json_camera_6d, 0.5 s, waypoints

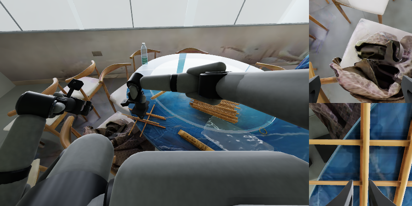R -74 80 612, -1 70 71, 30 -68 67, 17. L -361 12 525, -4 7 100, 96 27 2, 89. Base. Camera 549, 0 -70 -72
{"right": {"position": [-0.074, 0.080, 0.612], "rotation": [-0.953, -0.224, 0.203, 0.302, -0.677, 0.672], "gripper": 0.017}, "left": {"position": [-0.361, 0.012, 0.525], "rotation": [0.271, -0.959, 0.076, 0.962, 0.274, 0.023], "gripper": 0.089}, "base": [0.000, 0.000, 0.000]}

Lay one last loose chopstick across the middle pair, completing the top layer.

{"right": {"position": [-0.059, 0.026, 0.552], "rotation": [-0.953, -0.225, 0.204, 0.304, -0.678, 0.669], "gripper": 0.017}, "left": {"position": [-0.361, 0.012, 0.525], "rotation": [0.272, -0.959, 0.077, 0.961, 0.274, 0.023], "gripper": 0.089}, "base": [0.000, 0.000, 0.000]}
